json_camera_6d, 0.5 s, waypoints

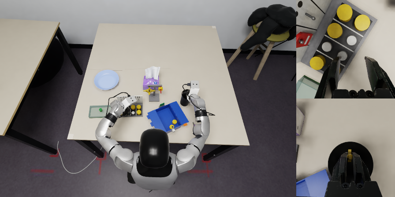R 264 -42 1100, 0 -32 95, 100 3 1, 8. L -128 86 1102, 30 28 91, 53 75 -40, 39. Camera 1077, 1 -48 -87
{"right": {"position": [0.264, -0.042, 1.100], "rotation": [0.035, -0.948, -0.317, 0.999, 0.033, 0.012], "gripper": 0.008}, "left": {"position": [-0.128, 0.086, 1.102], "rotation": [0.794, -0.603, -0.075, 0.529, 0.746, -0.405], "gripper": 0.039}}

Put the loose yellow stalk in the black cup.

{"right": {"position": [0.266, -0.034, 1.119], "rotation": [0.037, -0.949, -0.312, 0.999, 0.036, 0.009], "gripper": 0.000}, "left": {"position": [-0.056, 0.093, 1.088], "rotation": [0.797, -0.601, -0.063, 0.528, 0.743, -0.412], "gripper": 0.039}}
